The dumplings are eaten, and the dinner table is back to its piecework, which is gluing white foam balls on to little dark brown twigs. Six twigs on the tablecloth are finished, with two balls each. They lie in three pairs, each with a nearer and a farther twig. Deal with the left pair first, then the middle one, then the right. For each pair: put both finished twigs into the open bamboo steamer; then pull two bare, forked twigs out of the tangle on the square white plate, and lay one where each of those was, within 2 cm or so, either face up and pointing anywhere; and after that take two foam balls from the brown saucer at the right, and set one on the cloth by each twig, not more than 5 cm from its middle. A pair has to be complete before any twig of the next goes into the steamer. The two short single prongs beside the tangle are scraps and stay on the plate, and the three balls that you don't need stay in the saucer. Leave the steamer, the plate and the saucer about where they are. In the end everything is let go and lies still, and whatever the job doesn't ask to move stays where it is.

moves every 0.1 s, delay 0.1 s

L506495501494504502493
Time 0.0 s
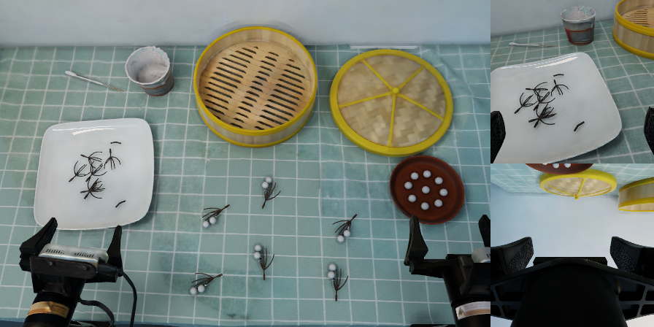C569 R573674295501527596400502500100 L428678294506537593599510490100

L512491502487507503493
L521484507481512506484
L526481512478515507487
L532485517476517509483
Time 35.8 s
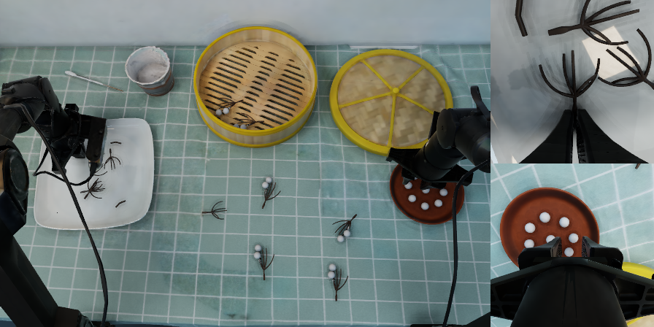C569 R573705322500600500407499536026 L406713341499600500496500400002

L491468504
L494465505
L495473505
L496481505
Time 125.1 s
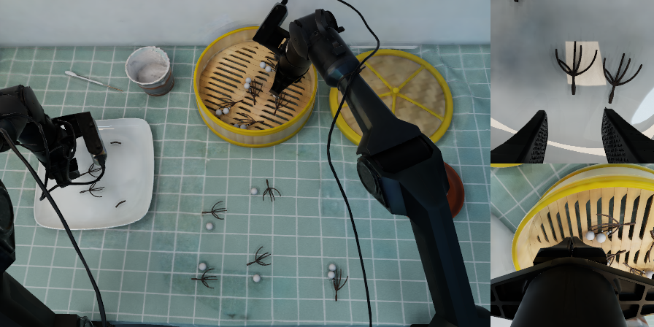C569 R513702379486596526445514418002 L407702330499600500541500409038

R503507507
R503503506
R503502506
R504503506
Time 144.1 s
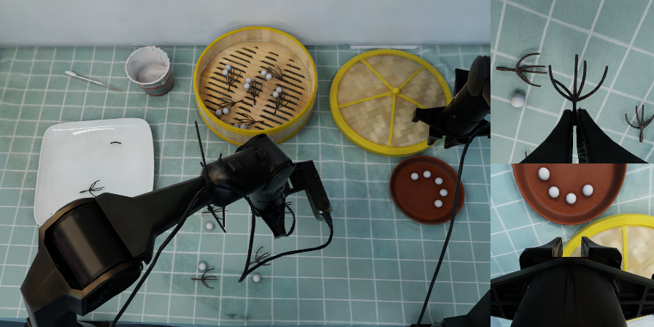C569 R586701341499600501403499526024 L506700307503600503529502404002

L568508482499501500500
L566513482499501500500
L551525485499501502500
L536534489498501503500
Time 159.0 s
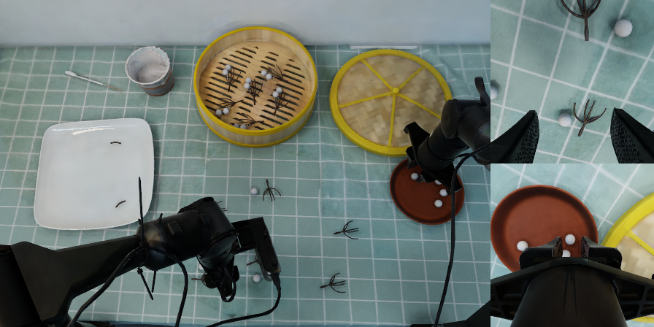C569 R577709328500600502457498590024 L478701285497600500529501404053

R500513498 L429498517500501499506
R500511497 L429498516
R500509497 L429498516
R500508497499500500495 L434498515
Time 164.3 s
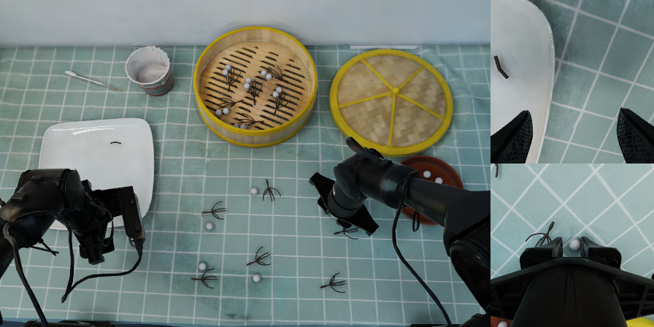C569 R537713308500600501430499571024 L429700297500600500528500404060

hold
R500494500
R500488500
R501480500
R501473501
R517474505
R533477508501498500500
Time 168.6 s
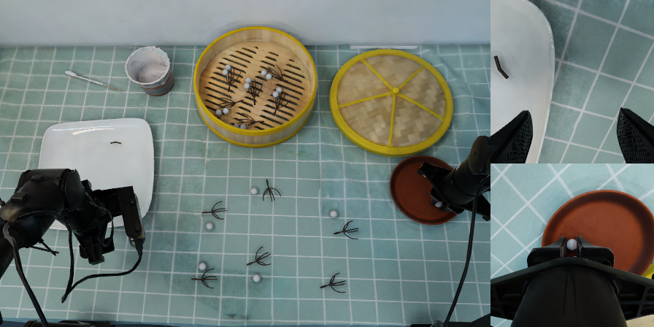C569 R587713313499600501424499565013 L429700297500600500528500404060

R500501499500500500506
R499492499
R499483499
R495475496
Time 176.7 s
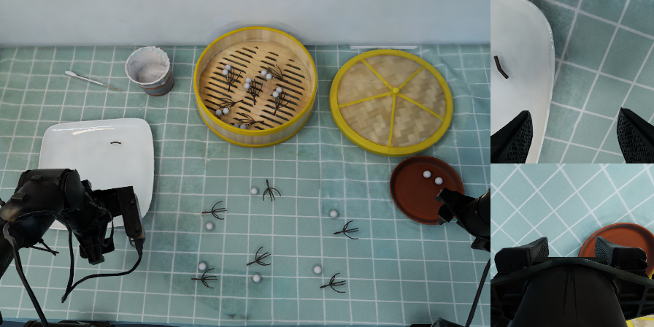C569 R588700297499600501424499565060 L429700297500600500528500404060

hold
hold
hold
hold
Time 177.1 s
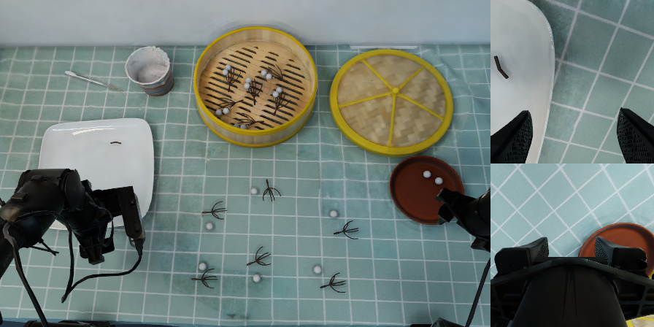C569 R588700297499600501424499565060 L429700297500600500528500404060

done
